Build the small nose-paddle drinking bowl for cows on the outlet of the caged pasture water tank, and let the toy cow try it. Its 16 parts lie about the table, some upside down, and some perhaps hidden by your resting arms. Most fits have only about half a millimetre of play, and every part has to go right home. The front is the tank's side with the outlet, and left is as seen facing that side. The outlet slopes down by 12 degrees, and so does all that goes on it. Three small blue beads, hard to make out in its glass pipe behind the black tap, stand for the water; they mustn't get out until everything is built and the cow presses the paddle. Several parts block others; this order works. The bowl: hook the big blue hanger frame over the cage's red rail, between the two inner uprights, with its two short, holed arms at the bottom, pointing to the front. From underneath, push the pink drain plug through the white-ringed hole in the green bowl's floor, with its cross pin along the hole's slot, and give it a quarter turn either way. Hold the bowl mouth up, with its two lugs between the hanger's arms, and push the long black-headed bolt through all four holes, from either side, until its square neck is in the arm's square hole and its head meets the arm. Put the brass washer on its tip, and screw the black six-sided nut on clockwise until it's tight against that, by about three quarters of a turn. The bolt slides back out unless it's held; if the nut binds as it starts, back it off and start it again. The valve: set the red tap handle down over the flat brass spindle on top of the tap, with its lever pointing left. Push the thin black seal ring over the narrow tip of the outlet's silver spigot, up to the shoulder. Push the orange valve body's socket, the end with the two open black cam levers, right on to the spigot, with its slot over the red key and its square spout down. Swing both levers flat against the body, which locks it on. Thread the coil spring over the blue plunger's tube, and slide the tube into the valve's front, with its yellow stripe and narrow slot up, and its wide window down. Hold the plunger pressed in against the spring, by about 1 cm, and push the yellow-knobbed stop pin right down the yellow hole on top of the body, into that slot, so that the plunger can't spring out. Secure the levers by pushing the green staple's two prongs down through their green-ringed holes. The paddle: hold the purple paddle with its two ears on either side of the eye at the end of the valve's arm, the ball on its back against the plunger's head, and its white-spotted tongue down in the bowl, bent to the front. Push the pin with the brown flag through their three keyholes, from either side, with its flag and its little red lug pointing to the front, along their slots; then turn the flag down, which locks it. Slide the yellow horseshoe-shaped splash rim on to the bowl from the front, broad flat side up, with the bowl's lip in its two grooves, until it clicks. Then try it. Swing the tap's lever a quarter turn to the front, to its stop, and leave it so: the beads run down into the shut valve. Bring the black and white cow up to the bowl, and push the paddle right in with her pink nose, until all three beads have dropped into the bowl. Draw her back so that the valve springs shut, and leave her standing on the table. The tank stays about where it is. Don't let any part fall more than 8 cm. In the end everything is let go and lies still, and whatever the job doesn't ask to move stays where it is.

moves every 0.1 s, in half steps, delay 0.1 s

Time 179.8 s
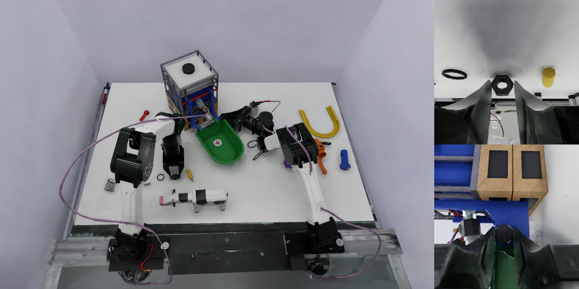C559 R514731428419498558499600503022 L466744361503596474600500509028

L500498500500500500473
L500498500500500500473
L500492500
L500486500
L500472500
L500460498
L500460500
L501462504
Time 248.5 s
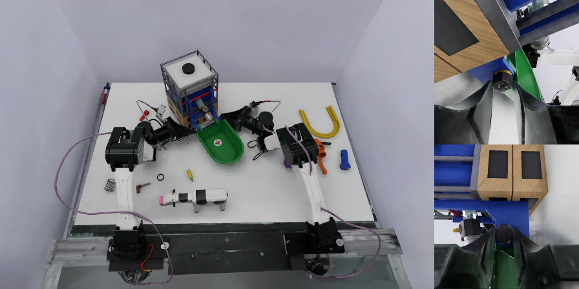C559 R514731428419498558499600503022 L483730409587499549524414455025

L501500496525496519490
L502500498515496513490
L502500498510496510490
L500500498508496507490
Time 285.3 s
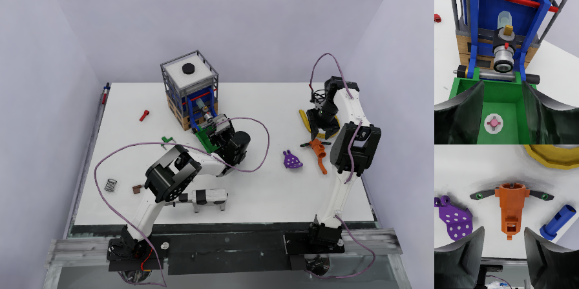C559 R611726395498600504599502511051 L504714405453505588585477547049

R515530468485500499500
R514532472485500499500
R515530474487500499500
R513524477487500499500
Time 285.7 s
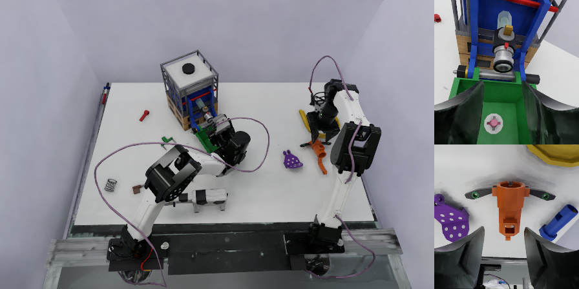C559 R612728394498600502599501512051 L504714405453505588585477547049

R511522477487500499500
R511518475488500501500
R509518475488500501500
R509518475488502501500
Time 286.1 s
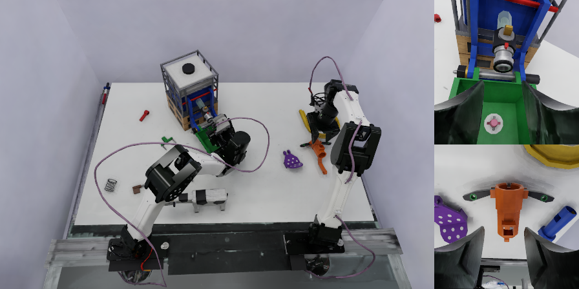C559 R613728394499600502599501512051 L504714405453505588585477547049

R509516475488502501500
R507514478488502501500
R504510481490500500500
R501506485492500500500
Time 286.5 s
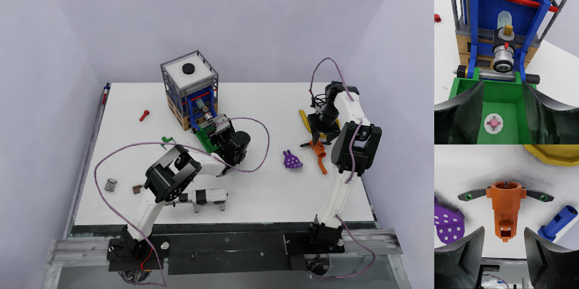C559 R614730392499600500599501511051 L504714405453505588585477547049

R497500488
R499498494
R497498497
hold
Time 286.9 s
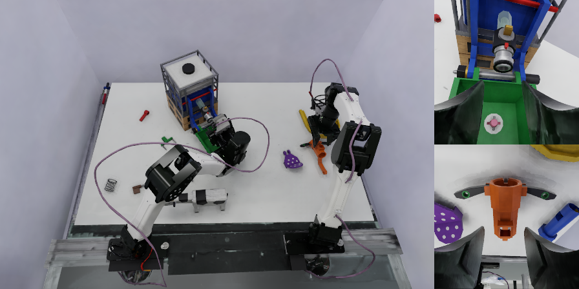C559 R614731391499600497599501511051 L504714405453505588585477547049

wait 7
R500514500
R503526497
R503534495
R504532501502500500500
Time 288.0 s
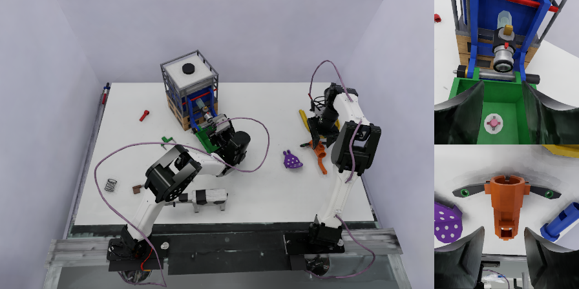C559 R614733389498600494599502511051 L504714405453505588585477547049

R506526509
R507522513
R507520511
R506522509
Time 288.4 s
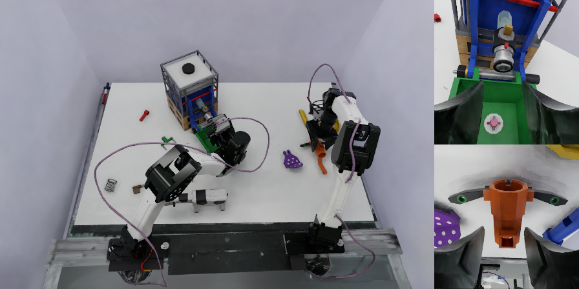C559 R614736389498600494599502511051 L504714405453505588585477547049

R506524507
R506526507
R506522507
R506516509
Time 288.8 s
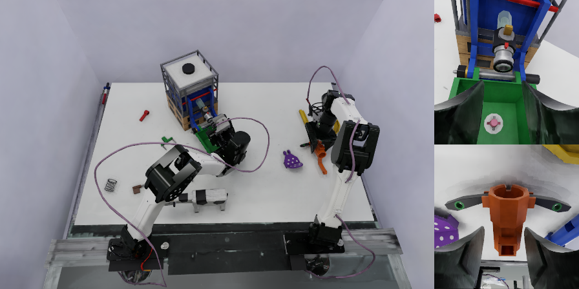C559 R614739389498600494599502511051 L504714405453505588585477547049

R506510507
R506508507
R505506505
R505504505
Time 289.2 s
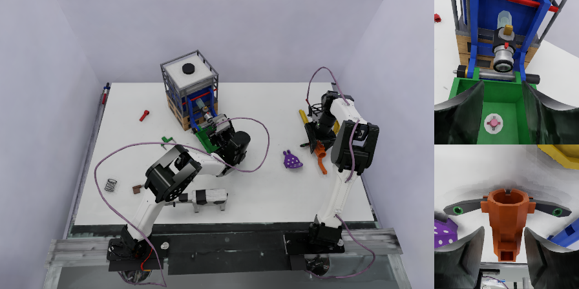C559 R614740389499600495599502511051 L504714405453505588585477547049

R505504503
R504502501
hold
hold
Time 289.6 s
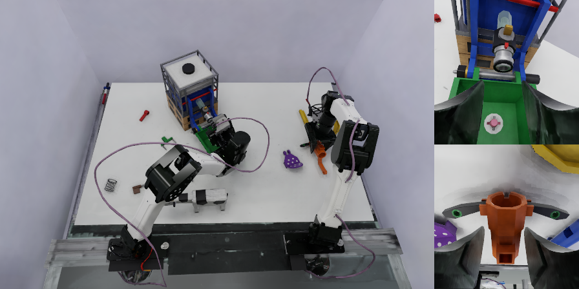C559 R614740390499600496599502511051 L504714405453505588585477547049

hold
hold
R500500500498500500460
R500500500500500500460
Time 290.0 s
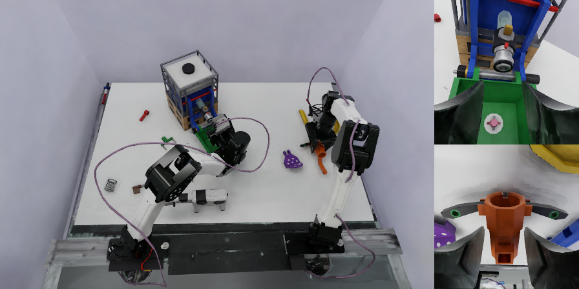C559 R614740390499600496599502511040 L504714405453505588585477547049

R500500500500500500460
R498498500500502500465
R498498500500502500464
R500500500500502500464
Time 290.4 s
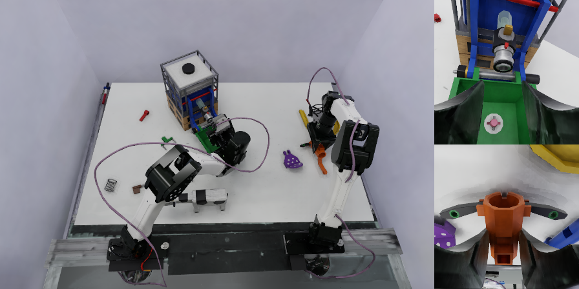C559 R614740390499600496599502511036 L504714405453505588585477547049

R500488500
R500476500
R500454500
R500430502
R500436502
R500450500
R498468492
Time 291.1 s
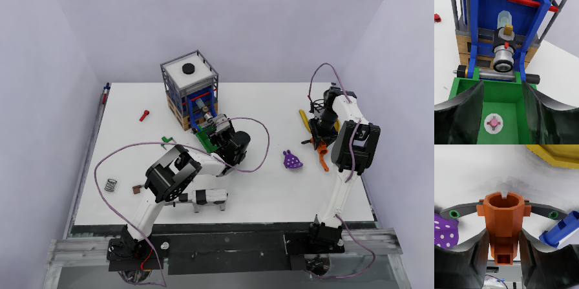C559 R615735390499600496599502511036 L504714405453505588585477547049

R499470494
R500472500
R500472502
R501474504
